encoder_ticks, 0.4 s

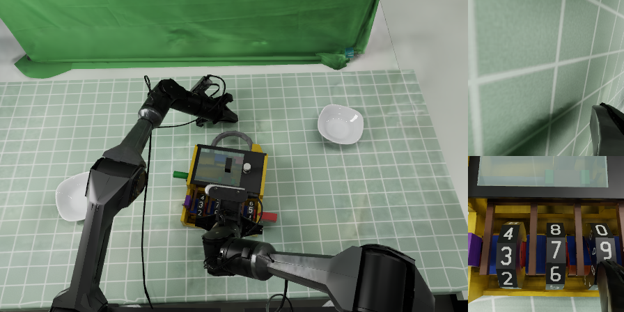R joints 70 106 -66 -40 56 104, 224 1 79, 52 -8 -85, -13 -99 2, 0. L joints -14 154 -134 -53 63 -1, 529 1 26, 11 -76 -64, 10 -63 77, 0. Camera -1 -1 860, 44 0 -90, 0 -100 0
2847,3251,1293,1589,2683,3229,0,1890,3796,524,1445,2767,2033,0

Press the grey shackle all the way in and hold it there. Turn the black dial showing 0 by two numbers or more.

2850,3236,1292,1611,2693,3224,0,1890,3796,524,1445,2767,2033,0
